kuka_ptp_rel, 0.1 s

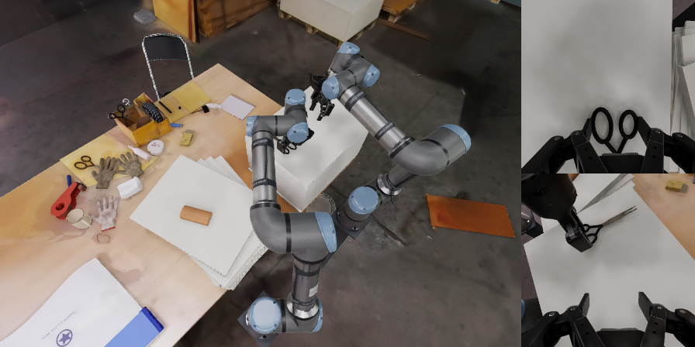R joints -101 -80 -94 -98 113 -73, 394 -426 386, 5 39 -92, 87 -46 -15, 76. L joints -134 -116 -61 -93 90 139, 388 -248 307, 0 0 -100, 6 100 0, 71. Camera -55 401 1351, 36 -38 -85, -72 -69 0

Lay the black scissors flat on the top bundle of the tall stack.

R: GRIP(75.7)
L: PTP_REL {A1 0.03, A2 0.07, A3 -0.12, A4 0.07, A5 0.00, A6 0.03}
L: GRIP(31.8)
